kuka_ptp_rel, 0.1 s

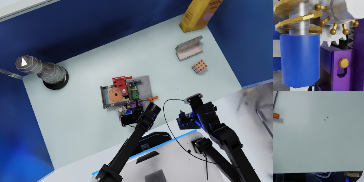R joints 9 55 61 -68 4 8, 221 -282 196, 47 -1 -88, -2 -100 0, 86. L joints -55 128 106 -63 -24 -137, 307 -37 48, 36 17 -92, 93 -18 33, 12. Camera 284 -35 968, 14 -6 -99, -37 -93 0

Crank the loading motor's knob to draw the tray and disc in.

R: GRIP(86.8)
L: PTP_REL {A1 0.14, A2 0.01, A3 1.10, A4 -0.86, A5 -0.33, A6 0.03}
L: GRIP(0.0)
